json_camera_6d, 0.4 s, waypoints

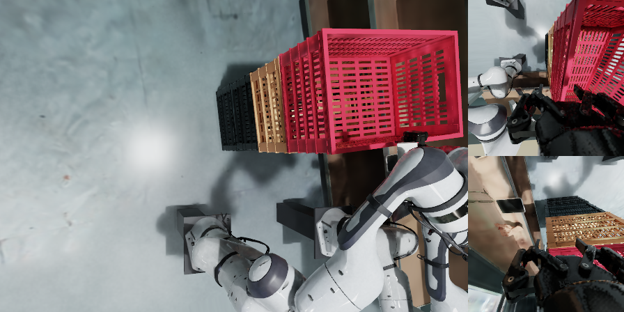R 619 37 1234, -31 -37 88, -95 5 -31, 88. L 446 2 923, -12 -11 99, -11 -99 -12, 79. Camera 1901, 30 3 -95
{"right": {"position": [0.619, 0.037, 1.234], "rotation": [-0.070, 0.927, 0.369, -0.948, 0.054, -0.313], "gripper": 0.088}, "left": {"position": [0.446, 0.002, 0.923], "rotation": [-0.987, 0.125, -0.104, -0.112, -0.986, -0.125], "gripper": 0.079}}

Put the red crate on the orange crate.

{"right": {"position": [0.619, 0.037, 1.234], "rotation": [-0.069, 0.927, 0.368, -0.948, 0.054, -0.313], "gripper": 0.088}, "left": {"position": [0.446, 0.002, 0.924], "rotation": [-0.987, 0.123, -0.101, -0.110, -0.986, -0.126], "gripper": 0.080}}
